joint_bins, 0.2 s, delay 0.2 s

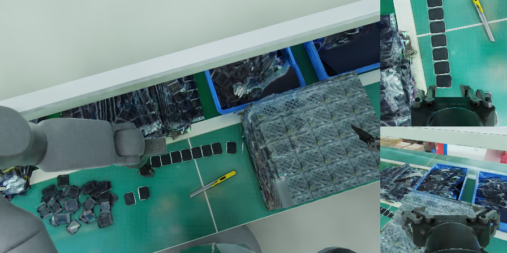R joints -143 48 112 122 54 -31 -48, 304 -458 329, 75 30 -58, 39 -92 3, 102. L joints 139 75 -57 -108 -79 22 9, 346 79 32, -2 -14 -99, -99 11 0, 50. Camera 145 5 1157, 25 -5 -97, -21 -98 0

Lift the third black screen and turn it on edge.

128 128 128 128 128 128 128 255 128 130 128 131 128 128 131 127
